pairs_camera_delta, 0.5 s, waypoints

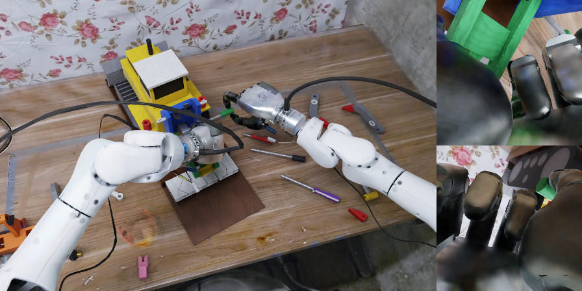R 31 -91 990, -72 19 67, 38 91 15, 13, tips 54 -142 239, 54 -166 239, 48 -134 149, 70 -130 139, 78 -143 115. L -57 14 922, -31 0 95, 87 -40 29, 82, tips -37 112 243, -39 207 243, -7 147 143, 14 148 139, 24 161 123. Camera 893, 0 -56 -83

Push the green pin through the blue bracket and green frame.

R: position x=-15 y=+8 z=-5 rotation rx=-0.1 ry=+0.0 rz=+0.0 grip=-13 thumb thumb_x=+0 thumb_y=+0 thumb_z=+0 | L: position x=+0 y=+0 z=+0 rotation rx=+0.0 ry=+0.0 rz=+0.0 grip=+3 thumb thumb_x=+0 thumb_y=+0 thumb_z=+0 index index_x=+0 index_y=+0 index_z=+0
